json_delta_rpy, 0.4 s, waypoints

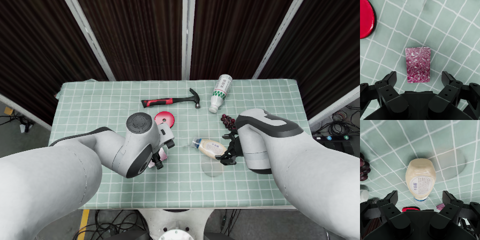R 441 -185 82, 21 53 -82, -93 37 0, 85. L 404 89 68, -1 0 -100, -87 -50 1, 85. Camera 192 -24 895, 41 1 -91, 3 -100 0

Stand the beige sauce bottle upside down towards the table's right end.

{"right": {"position": {"x": 0.8, "y": 0.6, "z": -3.1}, "rotation": {"roll": 0.0, "pitch": 0.1, "yaw": 0.1}}, "left": {"position": {"x": 4.8, "y": -6.0, "z": -12.0}, "rotation": {"roll": -0.2, "pitch": -0.3, "yaw": 1.1}}}
